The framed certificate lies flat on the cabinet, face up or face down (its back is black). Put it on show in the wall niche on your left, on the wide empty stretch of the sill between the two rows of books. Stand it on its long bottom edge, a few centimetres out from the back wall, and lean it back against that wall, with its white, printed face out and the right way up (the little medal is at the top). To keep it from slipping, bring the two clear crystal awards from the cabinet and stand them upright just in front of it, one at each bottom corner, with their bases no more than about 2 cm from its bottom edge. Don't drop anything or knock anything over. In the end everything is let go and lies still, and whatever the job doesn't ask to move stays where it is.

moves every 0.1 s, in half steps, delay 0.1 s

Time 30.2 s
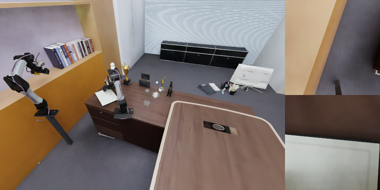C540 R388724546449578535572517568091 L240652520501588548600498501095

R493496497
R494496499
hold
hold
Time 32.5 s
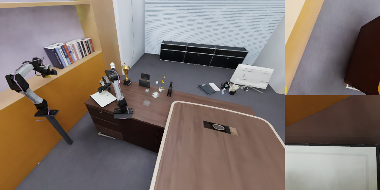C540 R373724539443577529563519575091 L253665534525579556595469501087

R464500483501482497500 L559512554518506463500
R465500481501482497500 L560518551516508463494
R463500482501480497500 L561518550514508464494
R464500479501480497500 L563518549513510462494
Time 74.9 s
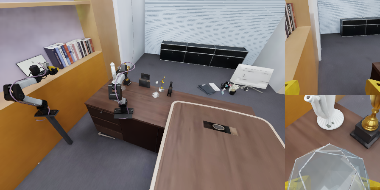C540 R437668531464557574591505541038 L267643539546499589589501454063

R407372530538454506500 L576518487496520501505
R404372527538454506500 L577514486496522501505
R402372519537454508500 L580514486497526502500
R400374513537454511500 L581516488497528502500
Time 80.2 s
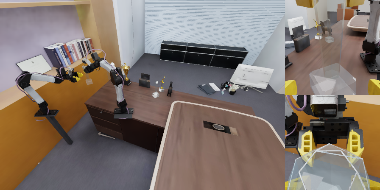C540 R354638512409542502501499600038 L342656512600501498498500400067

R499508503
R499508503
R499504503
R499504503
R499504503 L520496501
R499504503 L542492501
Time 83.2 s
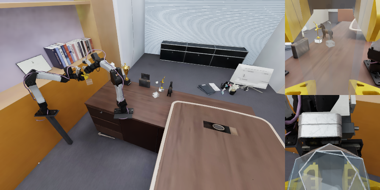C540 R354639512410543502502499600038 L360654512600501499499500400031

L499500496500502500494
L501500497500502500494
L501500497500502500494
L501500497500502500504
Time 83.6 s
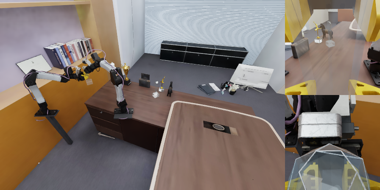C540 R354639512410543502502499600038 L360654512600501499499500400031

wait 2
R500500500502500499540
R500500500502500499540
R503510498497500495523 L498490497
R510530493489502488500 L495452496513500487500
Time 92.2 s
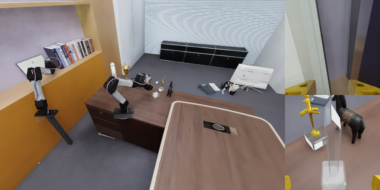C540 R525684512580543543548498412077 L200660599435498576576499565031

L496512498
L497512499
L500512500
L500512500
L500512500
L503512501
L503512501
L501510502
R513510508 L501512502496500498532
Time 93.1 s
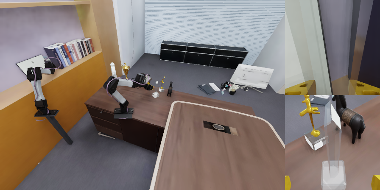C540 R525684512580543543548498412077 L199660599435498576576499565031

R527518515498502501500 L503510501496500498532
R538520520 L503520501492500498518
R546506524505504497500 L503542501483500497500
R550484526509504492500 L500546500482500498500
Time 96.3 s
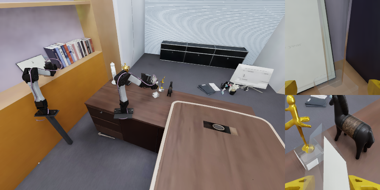C540 R543691521580543541546499411028 L211659584434500576576500566067

R500500500500500500488
R498502501500500500488
R498502501501500502489
R498502501501500502494
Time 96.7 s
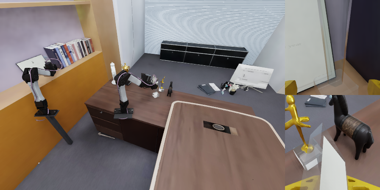C540 R543691521580543541546498411019 L211659584434501576576500566067

R498502501501500502494
R498502501501500502494
R498500501501500502504
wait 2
R488476496 L525500487500506500500
R477450494503498501500 L551500475500514500500
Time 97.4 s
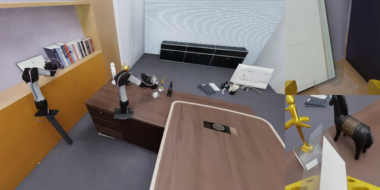C540 R543691521580543541546498411019 L211659584435501576576500565067

R461436500503492501500 L573492465500522500500
R449424511502484499500 L580476464506528501500
R441416534505474494500 L578464468507534500500
R437408550509468489500 L578468473506538501500
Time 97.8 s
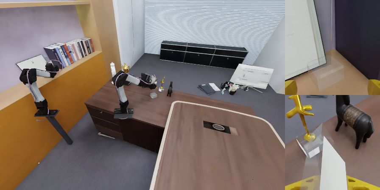C540 R537691519576551541549498413019 L222659578442502582582501558067

R433402561511462485500 L582472475503544501500
R432396564514460481500 L587478474501548502500
R431388562517458479500 L587486472497550502500
R430382560520458476500 L589492470496550501500
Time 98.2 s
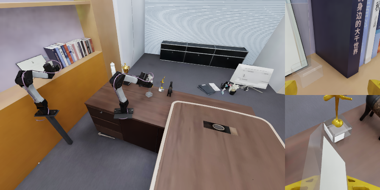C540 R525691526564557552563499423019 L233653572460499591591499540067

R430376558522458475500 L589500468494550502500
R431372555525458473500 L592506464494550502500
R429368552527458472500 L588512459492550503500
R427366550528458474500 L586512455492550503500
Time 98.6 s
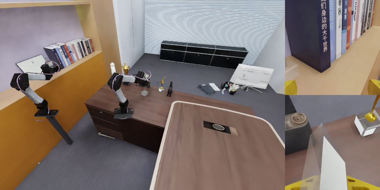C540 R512689531550560562577501437019 L245650565482498598598499518067

R425368547528458474500 L584514452494550502500
R423370543529456475500 L584516449494548502500
R420370538532456476500 L583522448492548503500
R417370535532456476500 L580524447492548503500
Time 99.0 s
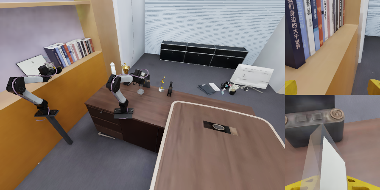C540 R499686535537560571588502453019 L257650556504498600600500496067

R414370530533456477500 L579524448494548502500
R413372526534456479500 L579524448494548502500
R412374520535454481500 L584524452494548502500
R411378515535454481500 L584520452494548502500
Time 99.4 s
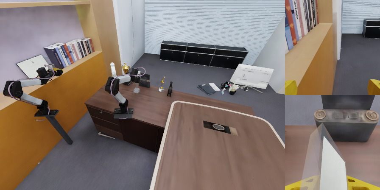C540 R485682536522560577595504470019 L267651547526498597597500474067

R409380509536454482500 L586518455494548502500
R409380502536452482500 L585518458494546502500
R408380500537452484500 L588518462494546502500
R407382499537452484500 L586516463492546503500
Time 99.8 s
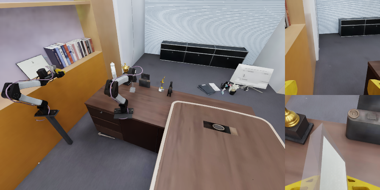C540 R472678535506559581599505489019 L280652540547498588588501453067

R405382502537452487500 L585514465494546502500
R405382502538452488500 L588512469495546503500
R405382502538452491500 L591508474497548502500
R405382502538452491500 L591502481497548502500
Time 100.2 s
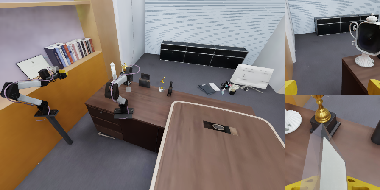C540 R459674533489558581599506509019 L293654534566500576576500434067

R403382504539450493500 L592488483500546500500
R402382506539450493500 L594474481506546498500
R402384509538452496500 L593474477508546497500
R403386511537452497500 L591478474506546498500
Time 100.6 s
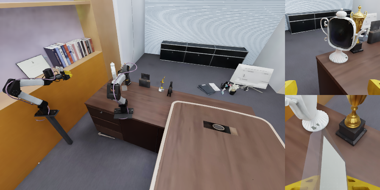C540 R445669532472556578595506530019 L307656531581503558558498419067

R403390514536452499500 L588482469506546498500
R403390514536452499500 L587482464506548498500
R404388515536454502500 L587486460506548498500
R402384516536454502500 L585490458505546497500
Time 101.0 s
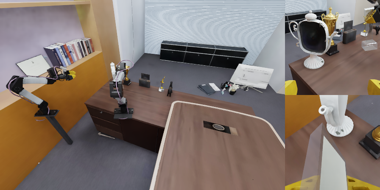C540 R431665534457556571587507548019 L321655525592503538538498408067

R401384512537454504500 L582494453505546497500
R400386506536454507500 L579496453505546497500
R398392497535454508500 L577496450505546497500
R398394493533454509500 L575496446503546498500
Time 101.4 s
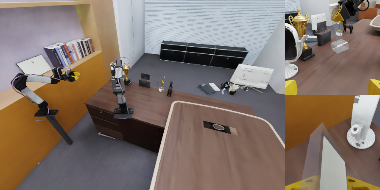C540 R418660536444555562577506564019 L333656517599502516516498401067

R397396488534454511500 L550494463503534498500
R397396484532454512500 L527494484503520498500
R398396478533454513500 L512494499503510498500
R398396475532454515500 L508494504503506498500
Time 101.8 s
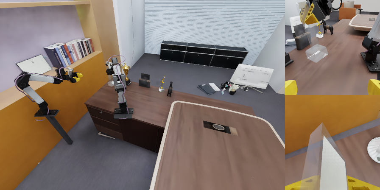C540 R404657535434555550564507577019 L341656511600501500500499400067

R399398470533456516500 L507496507
R401398466531456517500 L508498509
R403400462530456518500 L507498507
R404400459528456520500 L503498505
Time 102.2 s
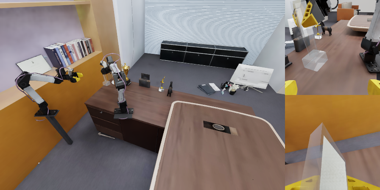C540 R389654532426555538549507587019 L341656511600501499499500400067

R406402455528456520500
R406404451528456522500
R408406444528456522500
R409406441526456523500
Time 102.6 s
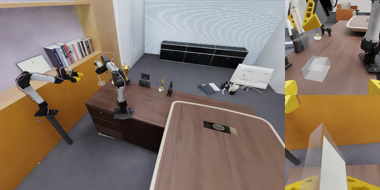C540 R376652527420554525534507594019 L342656511600500498498500400067

R437408454526466523500
R443406456524468525500
R449408457524470525500
R446408457524470525500
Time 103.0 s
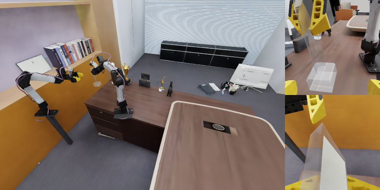C540 R366651521417554515523507597019 L342656511600500498498500400067

R456412460523474526500
R464414462521476527500
R469412465521478527500
R467412467521478527500
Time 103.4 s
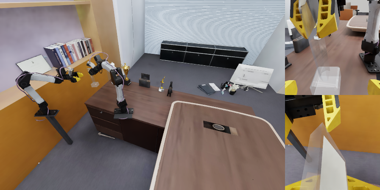C540 R361650518416554510516507598019 L342656511600500498498500400067

R467410467521476527500
R470410467521478527500
R471410469521478527500
R473412468521478527500
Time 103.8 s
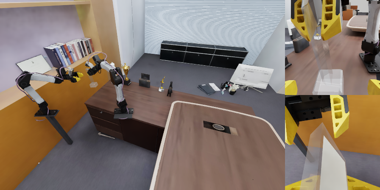C540 R358650516416554507512507599019 L342656511600500498498500400067

R473412468521478527500
R478414471521480527500
R482414474521482527500
R486414476521482527500
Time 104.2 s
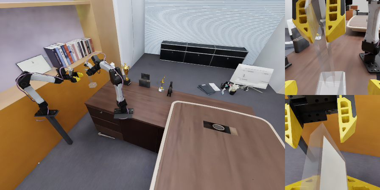C540 R356650515416554504510507599019 L342656511600500498498500400067

R487412477521484527500
R487412477519484528500
R487412477519484528500
R488420479518486526500
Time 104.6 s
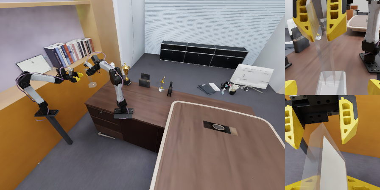C540 R356649514415553504508506599019 L342656511600500498498500400067

R491432484518488522500
R496448491514492517500
R502460496512498514500
R503470498508500509500
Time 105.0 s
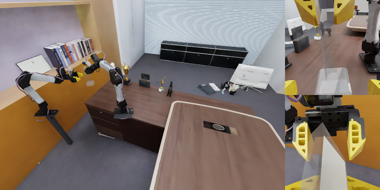C540 R354642512411546500502502600019 L342656511600500498498500400067

R504484502506502505500
R501500504
R498512508
R498514508
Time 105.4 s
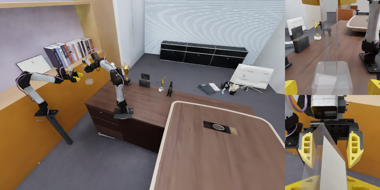C540 R354638511409542502501498600019 L342656511600500498498500400067

R500514507
R500514507
R499514506
R499514506
R499514506
R499514506
R499510506
R499508506
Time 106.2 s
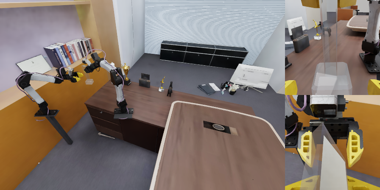C540 R354638511409542502501499600019 L342656511600500498498500400067

R498504504
R499504503
R499504503
R498504501
R498504501
R498504501
R498504501
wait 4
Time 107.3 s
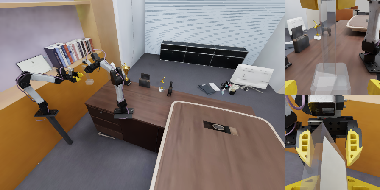C540 R354639512410543502502499600019 L342656511600500498498500400067

hold
hold
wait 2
L523498501
L546496503
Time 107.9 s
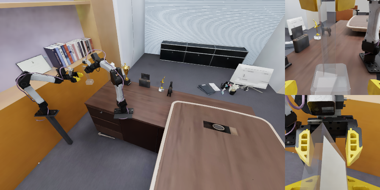C540 R354639512410543502502499600019 L342656511600500498498500400067

L561496504
L565498499
L543500499
L537498501
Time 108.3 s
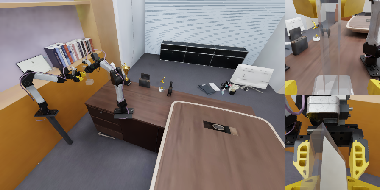C540 R354639512410543502502499600019 L350655512600501497497500400067

L533498502
L536498499
L528500498
L523502499
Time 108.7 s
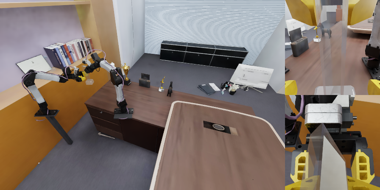C540 R354639512410543502502499600019 L355655513600501497497500400067

L522500497
L524500496
L524500496
L524500496
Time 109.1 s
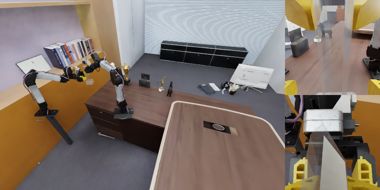C540 R354639512410543502502499600019 L358655513600501498498500400067

L522500497
L517502496500500500494
L509502496500500500494
L507502495500500500488
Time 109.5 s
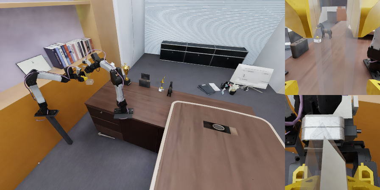C540 R354639512410543502502499600019 L361655513600501498498500400063

L507500495500500500488
L505500494500500500488
L505500494500500500488
L503500498500500500488
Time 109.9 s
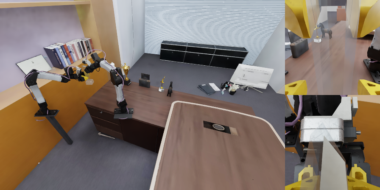C540 R354639512410543502502499600019 L361655513600501498498500400046

L502500499500500500488
L500502500500500500488
L500500500500500500488
L500500500500500500488
